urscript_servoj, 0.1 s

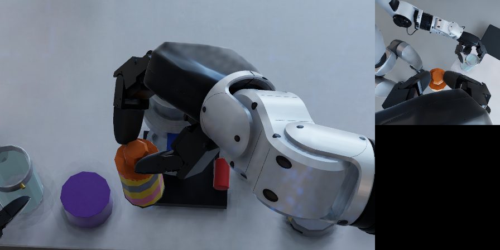R joints -91 -41 57 -16 46 69 3, 277 43 288, -31 52 -80, 85 52 2, 19, tips -13 63 126, -14 91 123, -50 35 57. L joints -14 13 21 28 12 2 -12, 341 204 76, 48 -84 -25, 87 50 -1, 52, tips 9 49 127, 11 110 135, 44 38 56. Camera 4 -1 863, 46 1 -89, 2 -100 0
servoj([-1.5796, -0.7119, 0.9922, -0.2791, 0.8088, 1.2019, 0.0487]) # right
rq_move(205) # right
set_thumb([-0.013, 0.063, 0.126]) # right
set_index([-0.014, 0.091, 0.123]) # right
set_middle([-0.050, 0.035, 0.057]) # right
servoj([-0.2417, 0.2305, 0.3660, 0.4824, 0.2010, 0.0297, -0.2181]) # left
rq_move(116) # left
set_thumb([0.009, 0.049, 0.127]) # left
set_index([0.011, 0.110, 0.135]) # left
set_middle([0.044, 0.038, 0.056]) # left

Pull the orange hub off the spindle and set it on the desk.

servoj([-1.5796, -0.7119, 0.9922, -0.2788, 0.8088, 1.2017, 0.0497]) # right
rq_move(255) # right
servoj([-0.2391, 0.2393, 0.3747, 0.4960, 0.1980, 0.0359, -0.2168]) # left
rq_move(233) # left
set_index([0.011, 0.111, 0.135]) # left
